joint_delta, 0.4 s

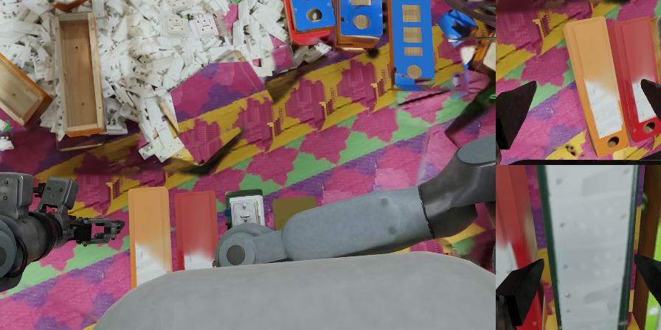R joints -23 71 -80 94 125 7 67, 164 8 43, 0 0 -100, 0 -100 0, 81. L joints 13 -7 76 -119 -95 17 -18, 253 250 188, 22 -30 -93, -22 -94 25, 89. Camera 96 16 1201, 22 -2 -97, -9 -100 0

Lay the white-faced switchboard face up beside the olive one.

R564431528641535501572500 L500500500500500500500502
